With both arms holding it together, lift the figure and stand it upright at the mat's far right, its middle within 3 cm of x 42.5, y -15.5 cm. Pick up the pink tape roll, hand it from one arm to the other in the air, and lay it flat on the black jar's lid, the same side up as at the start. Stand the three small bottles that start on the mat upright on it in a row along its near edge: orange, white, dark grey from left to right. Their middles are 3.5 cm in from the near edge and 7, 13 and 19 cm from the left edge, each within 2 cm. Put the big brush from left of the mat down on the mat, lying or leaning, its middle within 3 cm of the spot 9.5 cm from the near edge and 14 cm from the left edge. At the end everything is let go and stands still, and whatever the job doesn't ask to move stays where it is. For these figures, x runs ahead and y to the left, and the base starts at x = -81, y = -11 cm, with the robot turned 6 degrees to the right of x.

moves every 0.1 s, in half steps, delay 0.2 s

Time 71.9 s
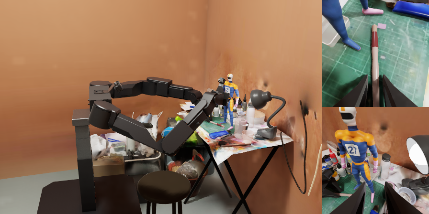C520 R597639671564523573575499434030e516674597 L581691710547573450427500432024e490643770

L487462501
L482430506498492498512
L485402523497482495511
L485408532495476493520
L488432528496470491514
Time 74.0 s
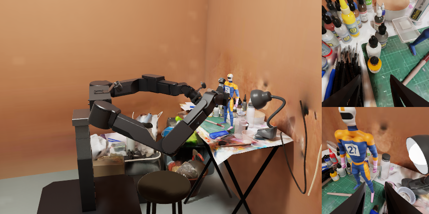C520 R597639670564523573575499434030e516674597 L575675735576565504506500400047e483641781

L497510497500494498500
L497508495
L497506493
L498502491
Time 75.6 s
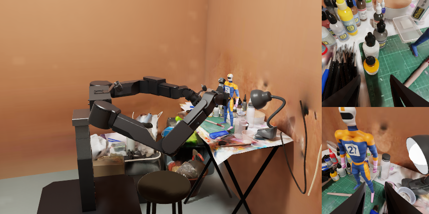C520 R597639670564523573575499434030e516674597 L579680733577564506507500400047e485645778

L538530523
L523514517498496500471
L511504517498496500471
L505500513498498500483
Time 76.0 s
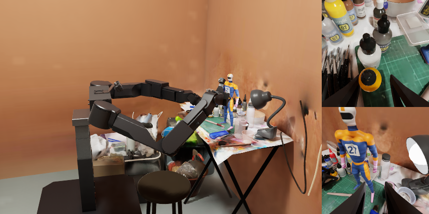C520 R597639670564523573575499434030e516674597 L586686735576564507509501400036e488648774

L505500513500498500489
L503498515500496500490
L503498515498496500490
L500478510
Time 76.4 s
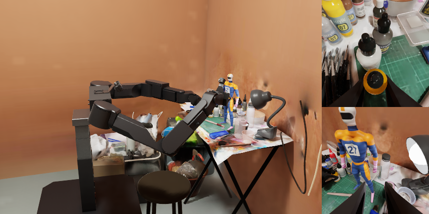C520 R597639670564523573575499434030e516674597 L586687735577564507508501400030e488648774

L495460505
L492448498
L492440498
L493462496
L497480497
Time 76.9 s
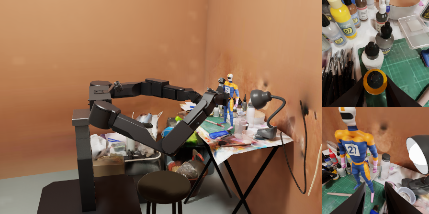C520 R597639670564523573575499434030e516674597 L585680735576565508510501400030e488646774

L496492499
L496494499
L496492499
L496492499
L498492500
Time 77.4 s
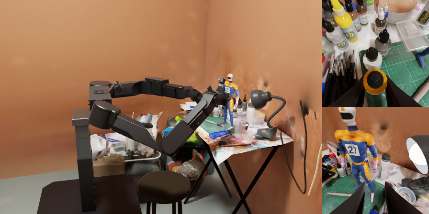C520 R597639670564523573575499434030e516674597 L585679735576564507509501400030e488644774

L500494500
hold
hold
hold
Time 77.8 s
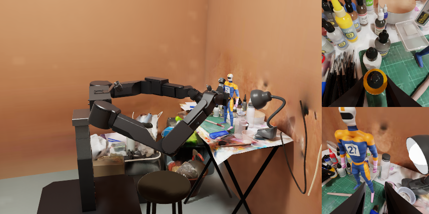C520 R597639670564523573575499434030e516674597 L585678735576564507509500400030e487643775

hold
L490486488
L479472475
L465470454
L454482439
L451496432502506500490
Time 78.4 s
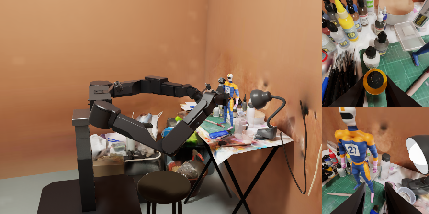C520 R597639670564523573575499434030e516674597 L582674733576564508511499401030e487642775

L454514431504506501490
L458526431504506499490
L458538431504508501490
L472534451503508503490
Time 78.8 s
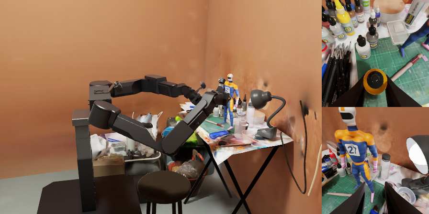C520 R597639670564523573575499434030e516674597 L572672724577563509513499401030e488640774

L484544470503506503490
L492546482e508540491
L490554481
L489552477499504506490
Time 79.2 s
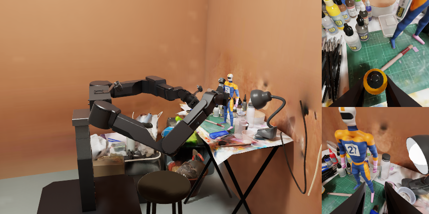C520 R597639670564523573575499434030e516674597 L569676719578562509511500401030e489643772

L494526480
L497520485
L499522485
L497528485
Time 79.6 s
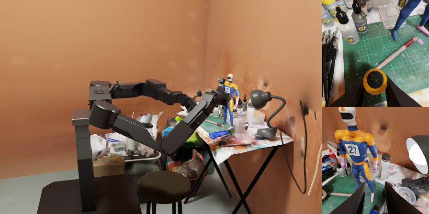C520 R597639670564523573575499434030e516674597 L568681718577564508510500401030e490648771

L497530485
L499528487
L499522487
L499516487
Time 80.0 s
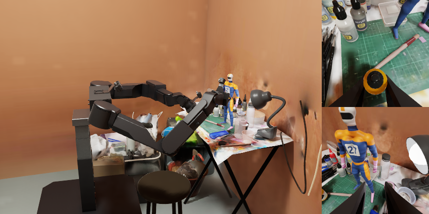C520 R597639670564523573575499434030e516674597 L568684718576564508510500401030e490649771

L501512488
L501510488
L500510492
L500506498
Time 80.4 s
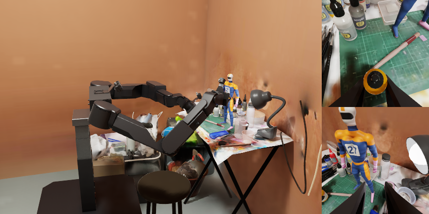C520 R597639670564523573575499434030e516674597 L567686717576564507510500400029e490650771

L500504498
L500504498
L500504498
hold
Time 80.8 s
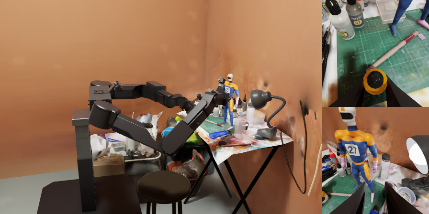C520 R597639670564523573575499434030e516674597 L567686716576564507509500400029e490651771

hold
hold
L500502500500500500525
L500502500500500500525
L500502500500500500518
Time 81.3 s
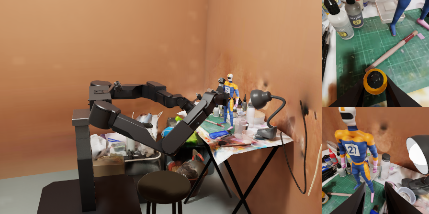C520 R597639670564523573575499434030e516674597 L567686716576564507509500400035e490651771

hold
hold
hold
hold
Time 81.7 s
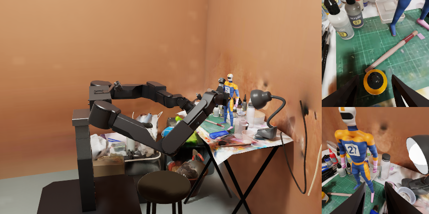C520 R597639670564523573575499434030e516674597 L567686716576564507509500400053e490650771

L496482499
L494462499
L490422498
L487394495
L514402521501508496500
L540426550501512496500
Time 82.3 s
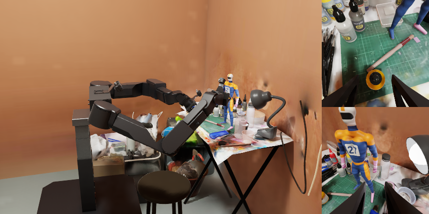C520 R597639670564523573575499434030e516674597 L566675715576565507510500400053e489644772

L553474587498504500500
L557500598498498502500
L552512583498500502500e481530531
L533516554e490528518
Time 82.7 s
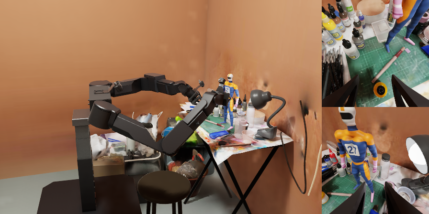C520 R597639670564523573575499434030e516674597 L574666723577563499497502400053e486639776

L526526551495496503500
L524522542498502502500
L522522548
L518524547498496502500
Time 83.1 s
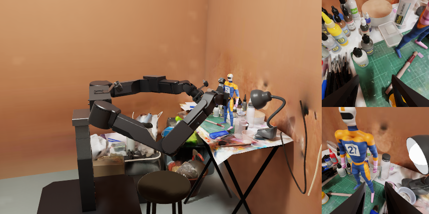C520 R597639671564523573575499434030e516674597 L580669728577563495493502400053e484642779

L514518538498500502500
L510512531
L508510530
L507512524
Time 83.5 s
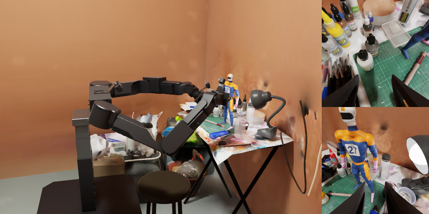C520 R597639671564523573575499434030e516674597 L582673733577564494491502400053e484644780

L506514522
L506516522498498502500
L506514522
L505510524
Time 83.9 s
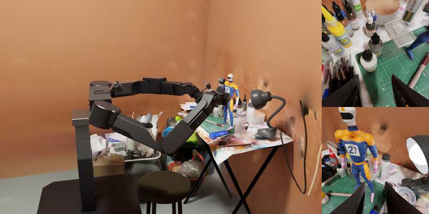C520 R597639671564523573575499434030e516674597 L583675734577564494491502400053e484645780

L504506521
L500502518
L499502516
L499502514
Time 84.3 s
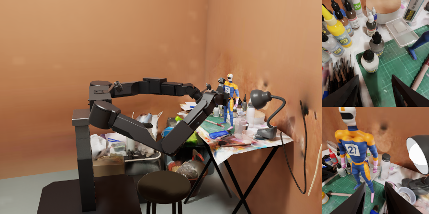C520 R597639671564523573575499434030e516674597 L584676735577564494491502400053e483646780

L499502512
L501502506
L501502504
hold
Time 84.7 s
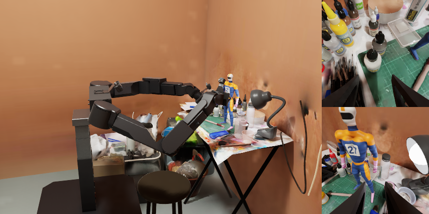C520 R597639671564523573575499434030e516674597 L584676737576564494492501400053e483646781

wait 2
L516516501
L533528501
L547544502
L550546486
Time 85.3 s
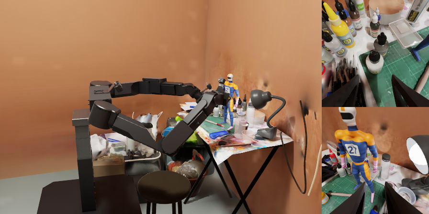C520 R597639671564523573575499434030e516674597 L587678740577564495493501400053e484647779

L544540487
L536534494
L519522496502498500471
L508512493502500500471
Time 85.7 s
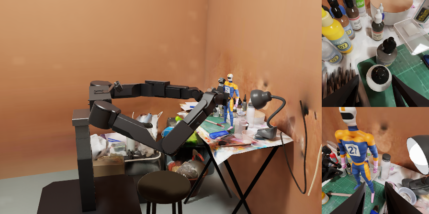C520 R597640671564523573575499434030e516674597 L595684739577564494493500400053e488649774

L501506486502502500483
L501506488502502500490
L501506486500502500490
L501506488500502500490
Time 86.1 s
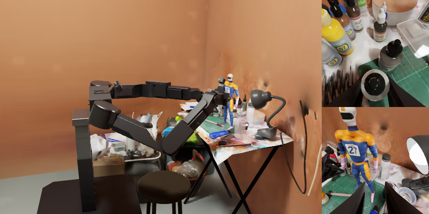C520 R597640671564523573575499434030e516674597 L596685739577564495493500400034e489650773

L497486485
L492466488
L490452488
L492442488
